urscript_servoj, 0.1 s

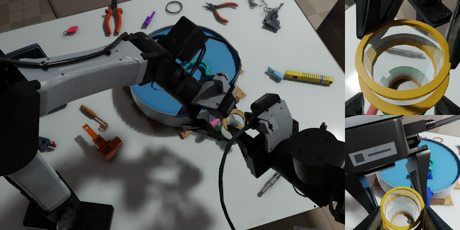R joints 65 43 26 -5 20 6, 177 -58 210, 68 64 -36, 70 -72 2, 39. L joints -39 97 68 -38 50 67, 204 -31 158, -29 -75 -60, -91 42 -9, 65. Camera -88 -1 737, 46 12 -88, 13 -99 -7
servoj([1.1298, 0.7519, 0.4498, -0.0843, 0.3420, 0.1134]) # right
rq_move(153) # right
servoj([-0.6850, 1.6953, 1.1790, -0.6570, 0.8652, 1.1773]) # left
rq_move(87) # left

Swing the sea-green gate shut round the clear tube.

servoj([1.1311, 0.7519, 0.4506, -0.0843, 0.3440, 0.1138]) # right
rq_move(184) # right
servoj([-0.6242, 1.6753, 1.2259, -0.7974, 0.8878, 1.2685]) # left
rq_move(85) # left
